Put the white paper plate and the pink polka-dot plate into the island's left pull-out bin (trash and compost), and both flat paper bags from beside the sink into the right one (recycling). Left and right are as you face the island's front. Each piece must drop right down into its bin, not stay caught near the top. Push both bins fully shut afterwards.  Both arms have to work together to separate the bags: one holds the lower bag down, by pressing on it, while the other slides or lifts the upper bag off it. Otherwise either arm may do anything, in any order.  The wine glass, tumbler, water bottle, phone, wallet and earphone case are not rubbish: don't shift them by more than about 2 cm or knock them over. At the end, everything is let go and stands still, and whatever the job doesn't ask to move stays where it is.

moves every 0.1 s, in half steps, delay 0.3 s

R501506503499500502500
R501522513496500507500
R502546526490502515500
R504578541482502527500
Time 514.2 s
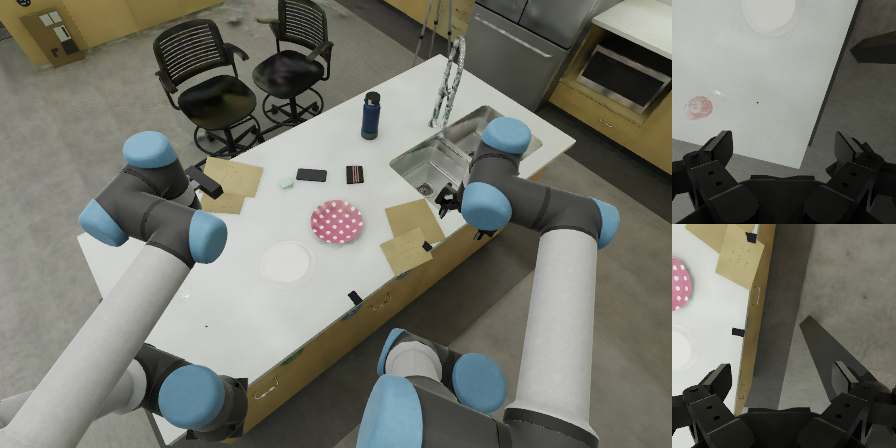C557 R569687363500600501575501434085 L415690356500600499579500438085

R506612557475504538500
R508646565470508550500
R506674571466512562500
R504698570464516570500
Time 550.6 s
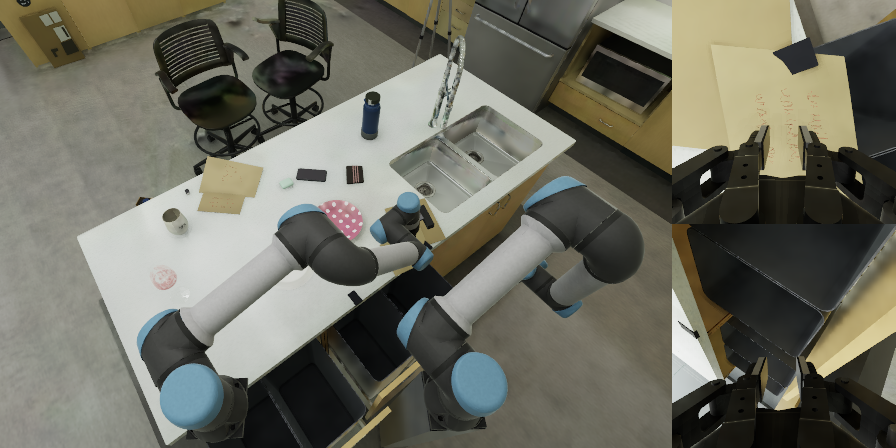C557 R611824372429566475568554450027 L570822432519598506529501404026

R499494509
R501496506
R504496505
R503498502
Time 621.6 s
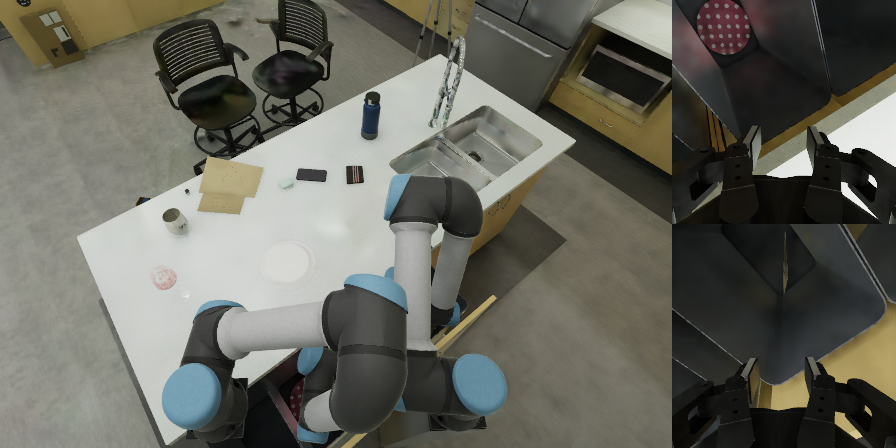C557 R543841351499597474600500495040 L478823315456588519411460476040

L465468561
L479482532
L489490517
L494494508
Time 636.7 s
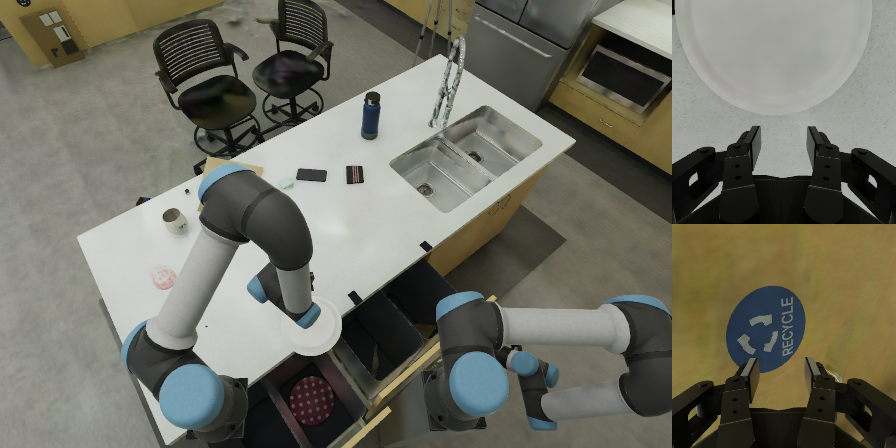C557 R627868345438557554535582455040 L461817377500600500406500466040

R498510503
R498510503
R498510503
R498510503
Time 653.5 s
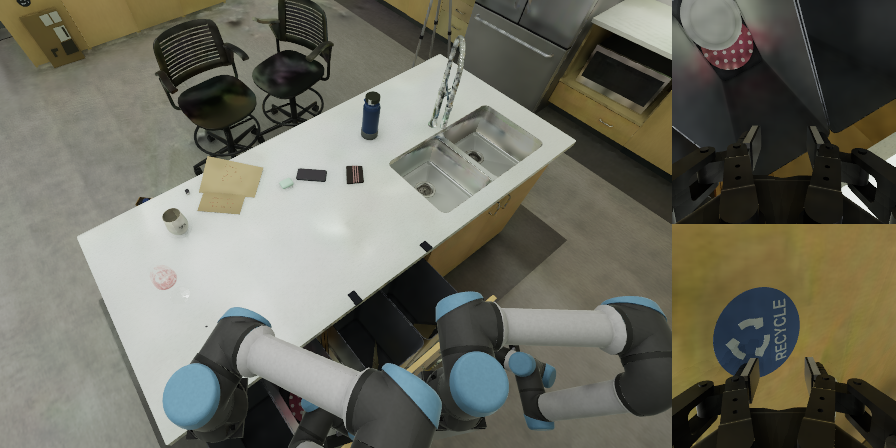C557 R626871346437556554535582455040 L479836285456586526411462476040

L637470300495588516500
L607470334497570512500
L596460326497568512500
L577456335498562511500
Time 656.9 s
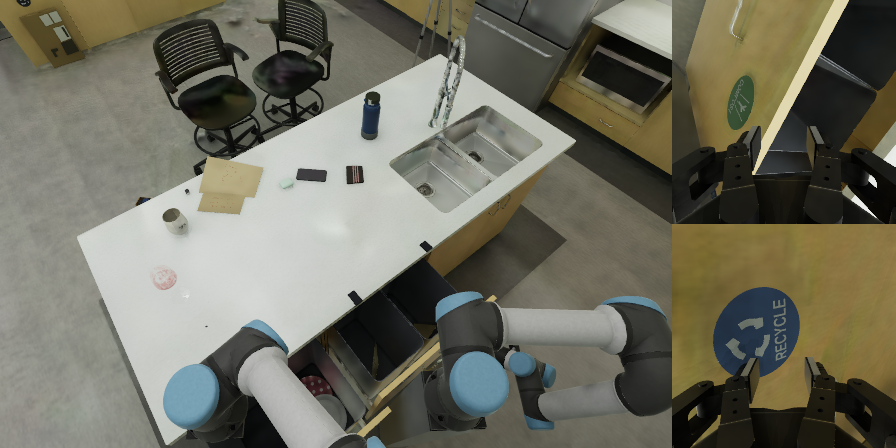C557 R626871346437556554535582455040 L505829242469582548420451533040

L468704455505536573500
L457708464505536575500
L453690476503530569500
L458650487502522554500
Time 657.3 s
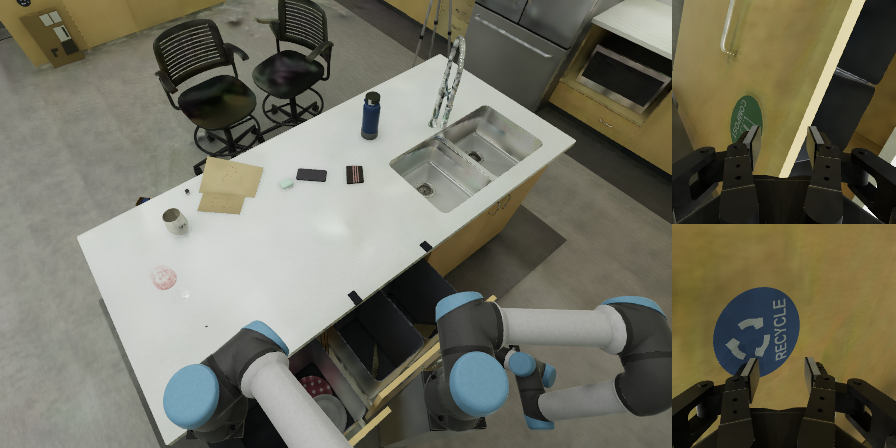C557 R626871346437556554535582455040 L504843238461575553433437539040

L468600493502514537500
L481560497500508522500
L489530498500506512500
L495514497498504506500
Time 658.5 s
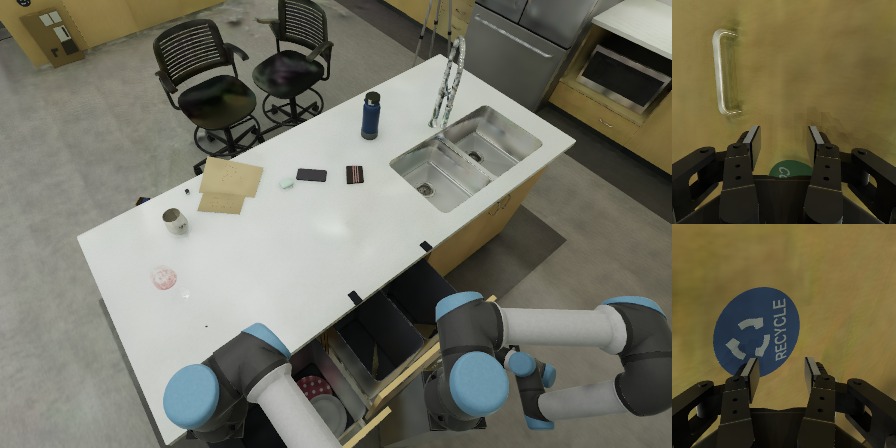C557 R626871346437556554535582455040 L497872235446557562466418546040

R491500511 L492498512
R488500514 L490498515
R486500517 L490498515
R483500518 L490498515
R483500518 L490498515
R483502518 L490498515
R483502518 L490498515
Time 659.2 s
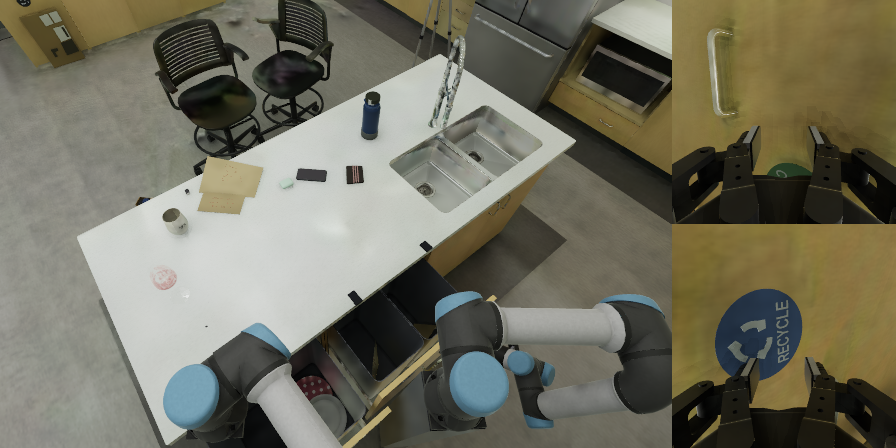C557 R626871347438557554535582455040 L496872236446557562466418546040

R482502519 L490496515
R481500518 L490496515
R481500518 L490496515
R481500518 L492496516
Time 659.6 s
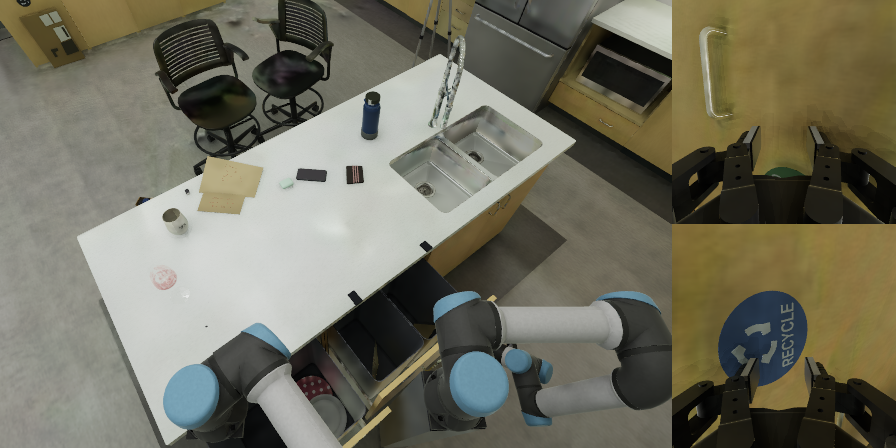C557 R624871349438557554535582455040 L494872238446557562466418546040

R482500517 L492496516
R477500523 L486496522
R473502530 L482496527
R467502536 L478496533
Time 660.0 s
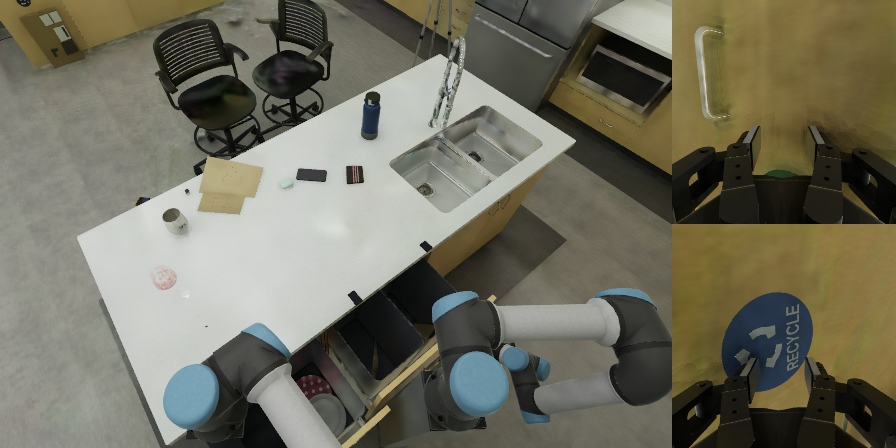C557 R623871351438557554535582455040 L493872240446557562466418546040

R465502539 L476496537
R464500541 L474496540
R465500539 L475494538
R465500539 L475494538
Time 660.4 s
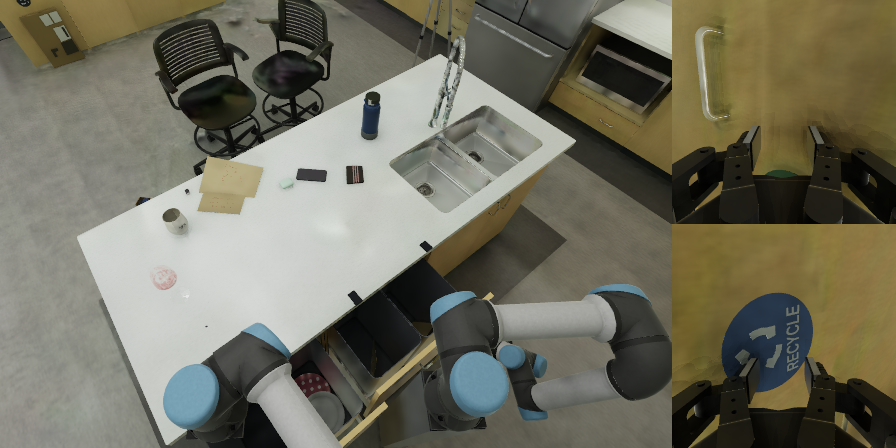C557 R621871354438557554535582455040 L491872243446557562466418546040

R465500539 L475494538
R464500541 L474494540
R464500541 L474496540
R462500542 L472496542
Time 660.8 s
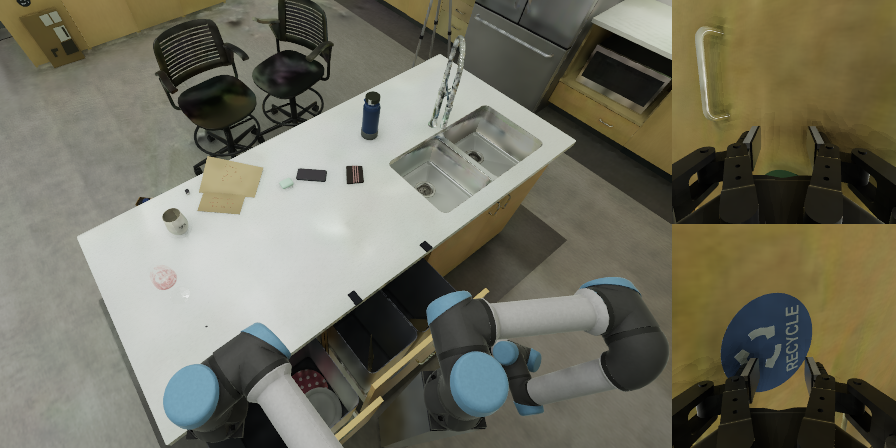C557 R618871359438557554535582455040 L487872247446557562466418546040

R462500542 L472496542
R462500542 L471496543
R465500539 L471496543
R465500539 L470496545
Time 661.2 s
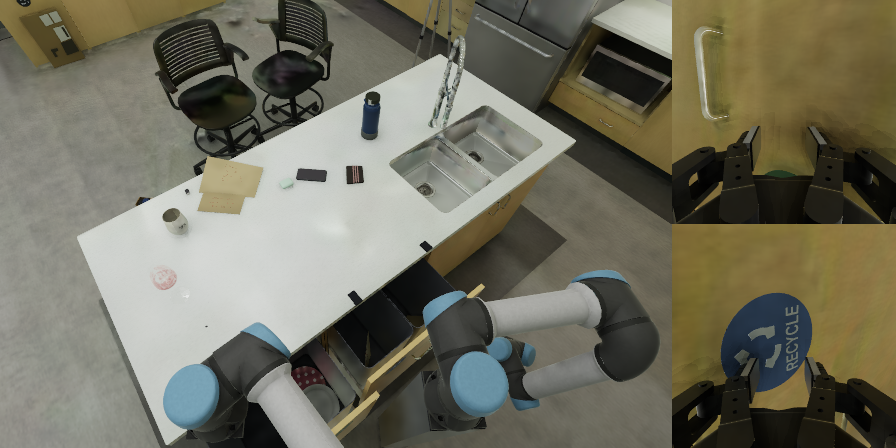C557 R614871364438557554535582455040 L484872252446558561466418547040

R465500539 L469498547
R464500541 L467498546
R464500541 L466498547
R462500540 L466498547
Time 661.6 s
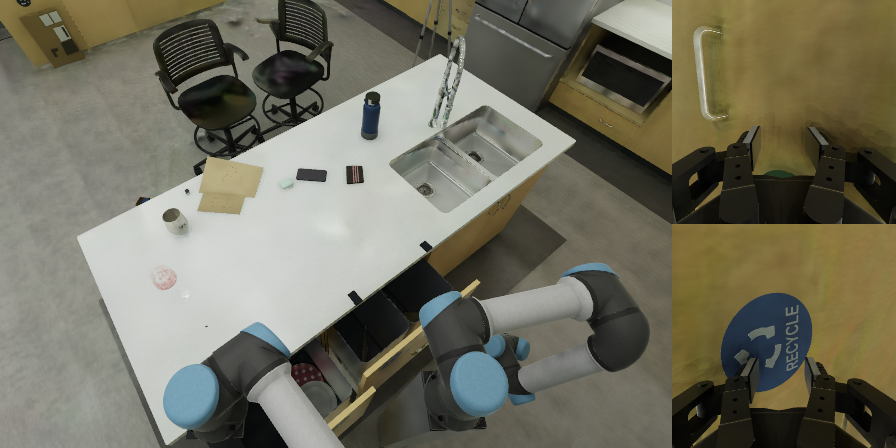C557 R610871368438557554535582455040 L481872256446558561466419547040

R464500541 L466498547
R464502541 L466498547
R465502539 L467498546
R465502539 L467498546
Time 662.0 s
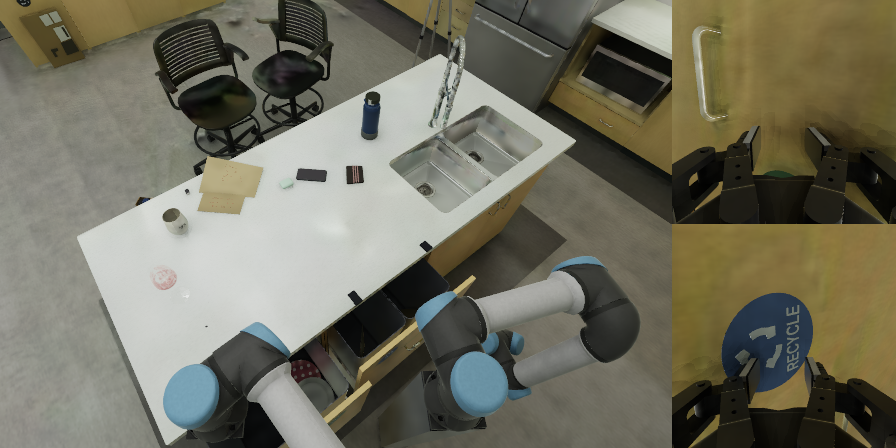C557 R607871373438557554535582455040 L477872260446558561466419547040

R465502539 L467498546
R465502539 L467496546
R465502539 L466496547
R464500541 L466496547
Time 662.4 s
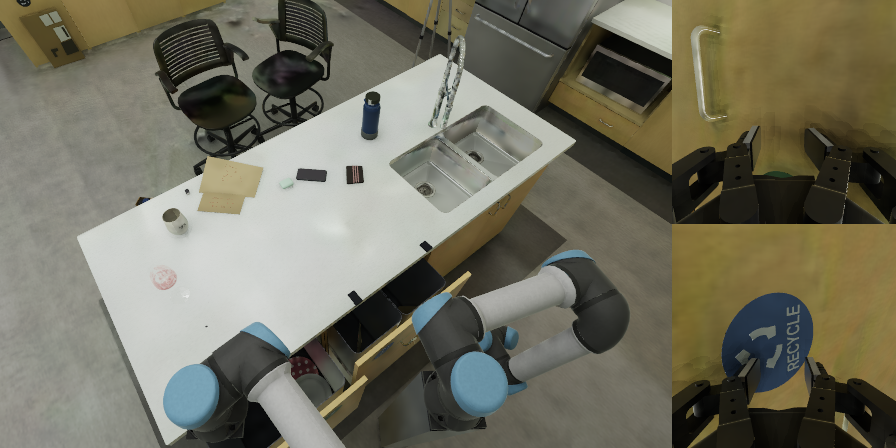C557 R603871378438557554535582455040 L474872265446558561466419547040

R464500541 L466496547
R464500541 L466496547
R465500539 L467496546
R465502539 L467496546
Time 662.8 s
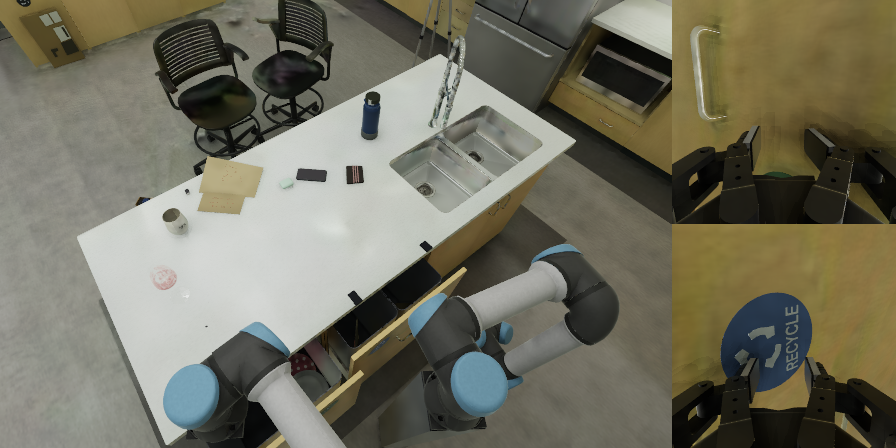C557 R600871382438557554535582455040 L470872270446558561466419547040

R465502539 L466498547
R465502539 L466498547
R465502539 L466498547
R465500539 L466496547
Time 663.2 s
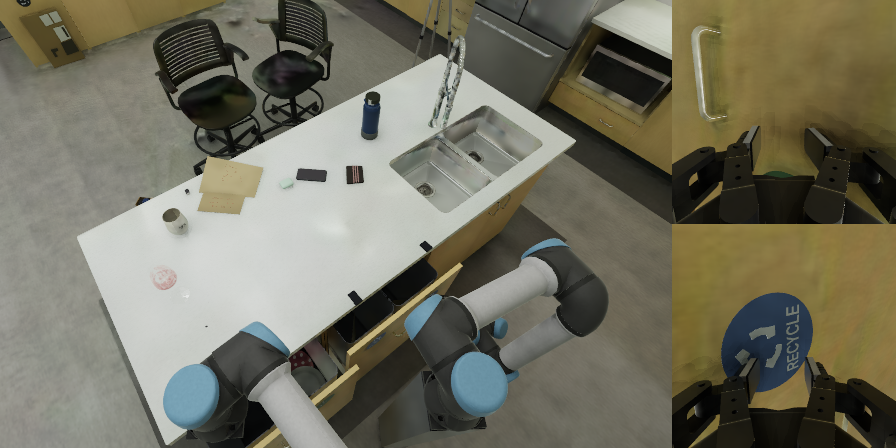C557 R596871387438557554535582455040 L467872274446558561466419547040

R465500539 L467496546
R465500539 L467496546
R466500537 L467496546
R465502539 L467496546
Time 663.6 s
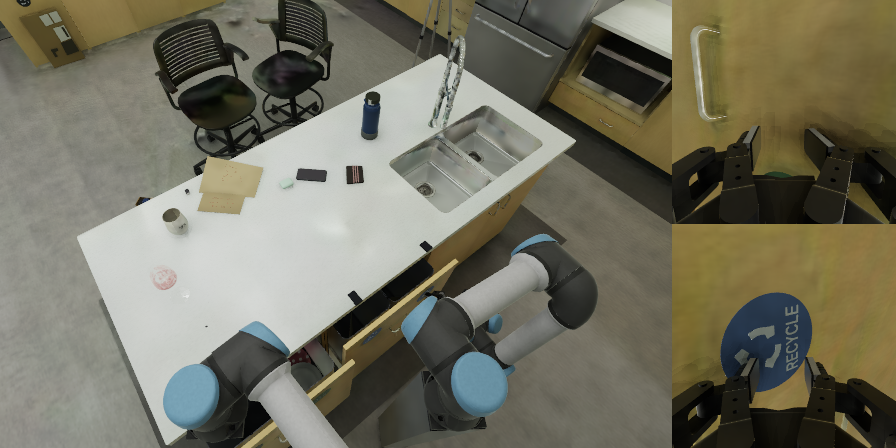C557 R593871392438557554535582455040 L463872279446558561466419547040

R465502539 L467496546
R465502539 L467496546
R465500539 L467496546
R465500539 L466496547
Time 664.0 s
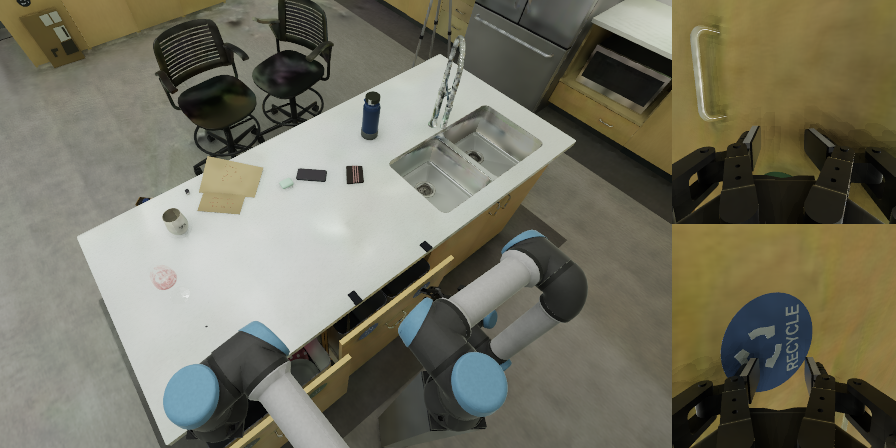C557 R589871397438557554535582455040 L460872284446558561466419547040

R465500539 L466496547
R465500539 L466496547
R466500537 L467496546
R467502536 L467496546
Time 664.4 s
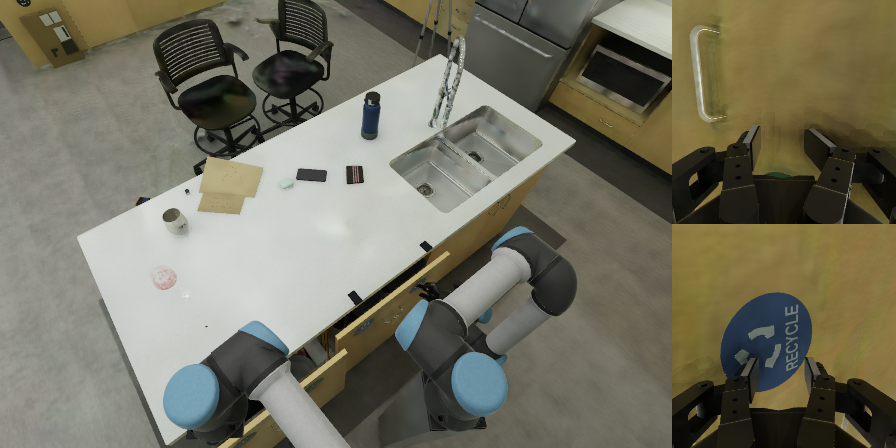C557 R585871401438557554535582455040 L456872289446558561466419547040

R468502534 L467496546
R468502534 L467496546
R469500532 L467494546
R469500532 L467494546
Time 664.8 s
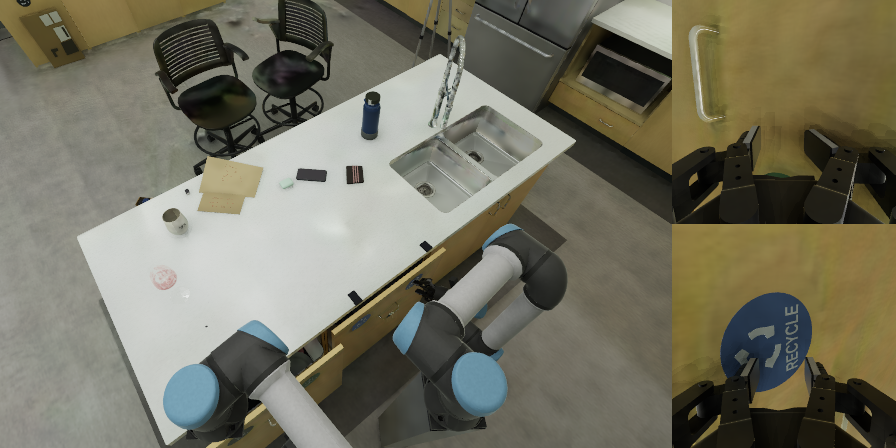C557 R582871406438557554535582454040 L453872293446558561466419547040

R469500532 L467494546
R469500532 L467494546
R470500531 L467494546
R475502524 L467494546
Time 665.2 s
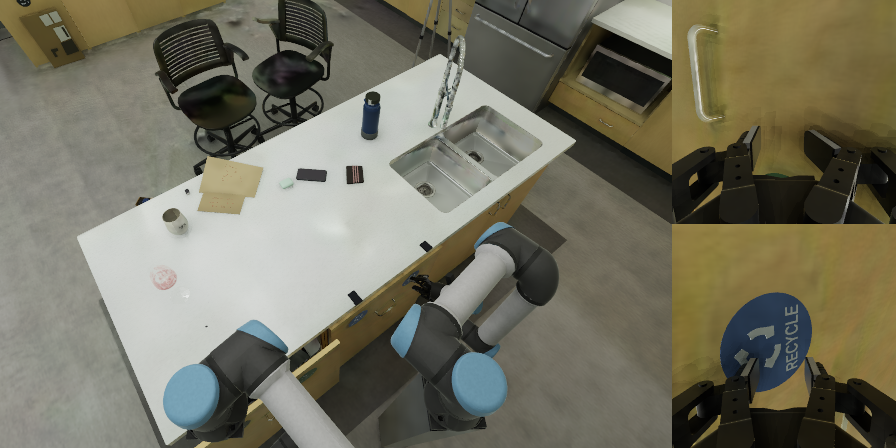C557 R579871410438557554535582454040 L449872298446558561466419547040

R479502517 L467494546
R483502511 L467496546
R488500507 L467496546
R489500505 L467496546
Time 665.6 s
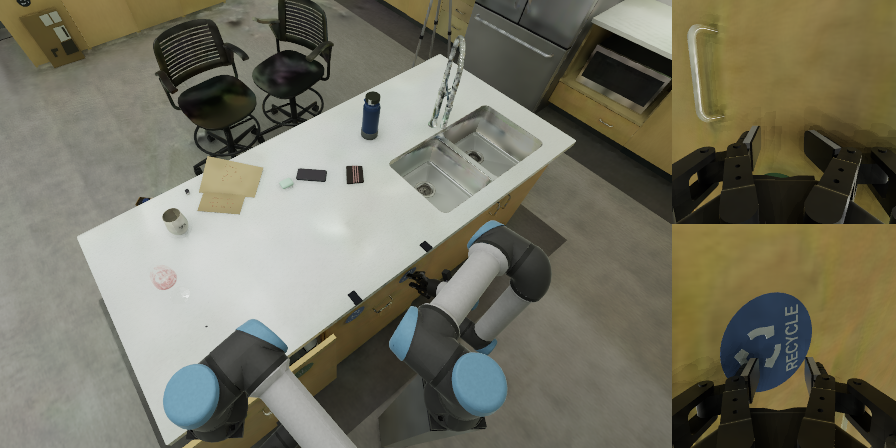C557 R576871414438557554535582454040 L446872303446558561466419547040

R491500503 L466494545
R491500503 L471494541
R489502505 L475494534
R487502508 L479494529
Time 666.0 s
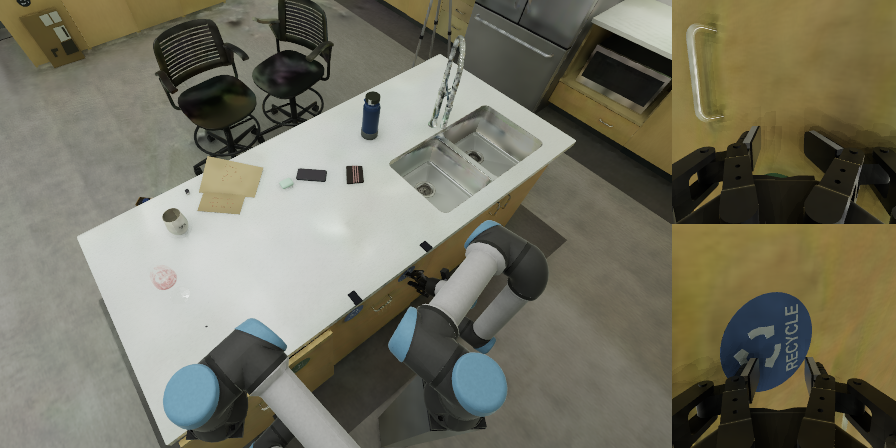C557 R575871415438557554535582455040 L442872308446558561466419547040

R485502512 L481494526
R484502513 L483494522
R483502515 L484494521
R483500515 L484494521
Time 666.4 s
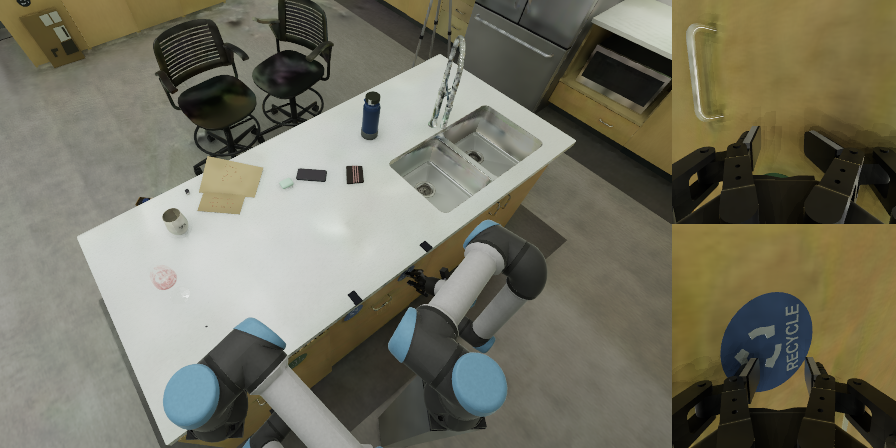C557 R574871416438557554535582455040 L439872311446558561466419547040

R500500500 L500500500
L500500500
R507500490
R507500493
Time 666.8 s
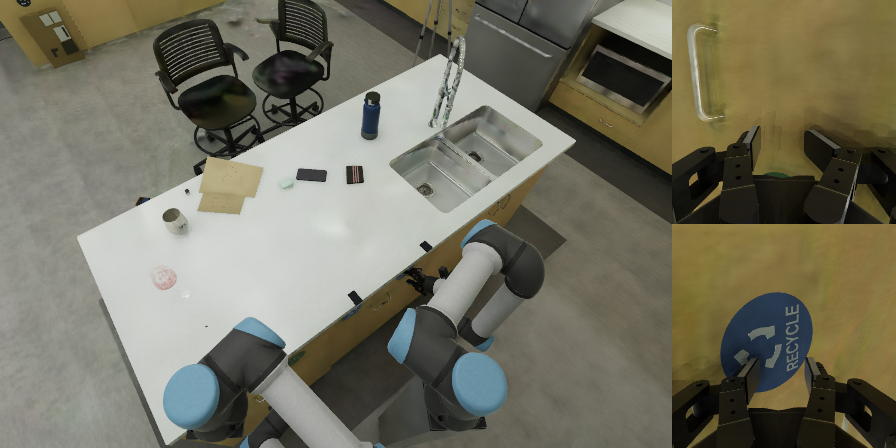C557 R574871417438557554535582454040 L438872313446558561466419547040

R505500496
R500498500 L500498500
R496498507 L498498503
R491498511 L496498507
